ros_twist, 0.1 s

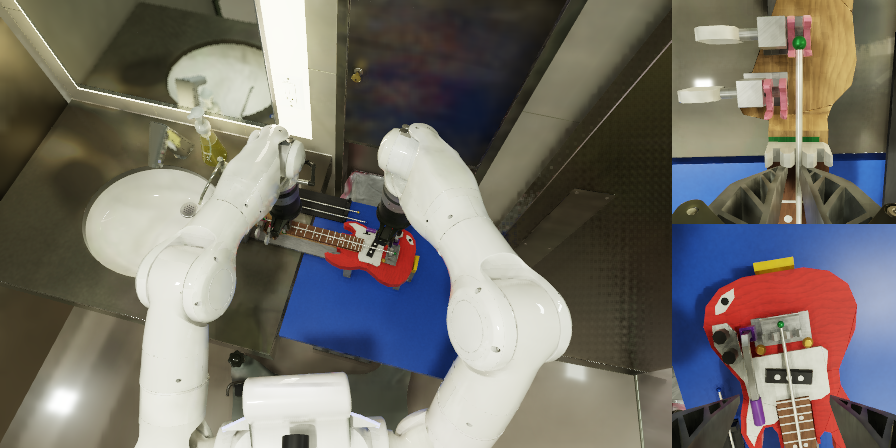R 451 -186 213, 0 0 -100, -90 44 0, 46. L 522 53 109, -2 -1 -100, 95 -30 -2, 10. Camera 40 -39 1083, 44 -2 -90, -2 -100 1

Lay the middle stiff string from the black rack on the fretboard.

right_twist: {linear: {x: 0.000, y: 0.000, z: 0.000}, angular: {x: 0.00, y: 0.00, z: 0.00}}
right_gripper: {position: 0.046}
left_twist: {linear: {x: 0.131, y: -0.058, z: 0.034}, angular: {x: -0.21, y: -0.29, z: 0.01}}
left_gripper: {position: 0.010}
